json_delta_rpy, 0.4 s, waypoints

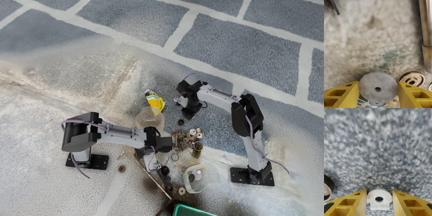R 300 -100 14, -4 -4 -100, 80 -60 -1, 28. L 70 121 21, 6 13 -99, -47 88 9, 42. Camera -135 34 888, 47 3 -88, 9 -100 2

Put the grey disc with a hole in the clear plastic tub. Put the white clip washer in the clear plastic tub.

{"right": {"position": {"x": 2.1, "y": 11.1, "z": 69.5}, "rotation": {"roll": 7.9, "pitch": -6.1, "yaw": 1.1}, "grip": 0.25}, "left": {"position": {"x": -6.9, "y": -23.5, "z": 108.9}, "rotation": {"roll": -6.7, "pitch": 2.0, "yaw": 17.6}, "grip": 0.39}}
